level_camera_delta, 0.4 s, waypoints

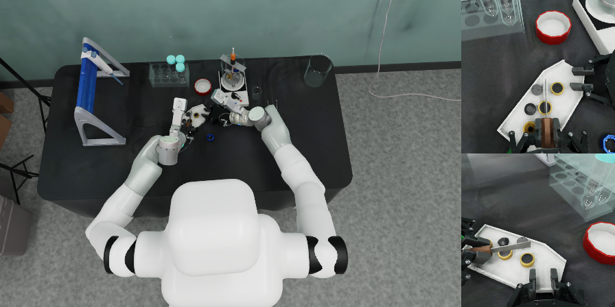R -97 1208 615, -81 46 35, 39 -1 92, 20. L -168 1193 549, 12 72 68, 98 0 -17, 16. Camera 1229, 0 94 34, 100 0 0

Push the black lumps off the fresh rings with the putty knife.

R507508495497501497501 L499495496500501500484
